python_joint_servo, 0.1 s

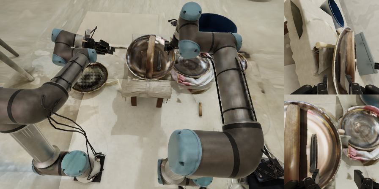R joints 91 -89 81 -101 -90 -179, 573 -166 433, 33 -1 -94, -1 -100 0, 70. L joints 91 -75 92 -129 -152 -182, 625 210 379, 18 -88 -44, -27 -48 84, 36. Camera -99 -19 1018, 55 3 -84, 7 -100 1
right.servo_j([1.583, -1.561, 1.413, -1.756, -1.579, -3.120])
right.gripper.move(0.070)
left.servo_j([1.581, -1.305, 1.614, -2.249, -2.647, -3.182])
left.gripper.move(0.036)

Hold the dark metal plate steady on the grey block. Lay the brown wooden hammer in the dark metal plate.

left.servo_j([1.581, -1.304, 1.615, -2.246, -2.645, -3.181])
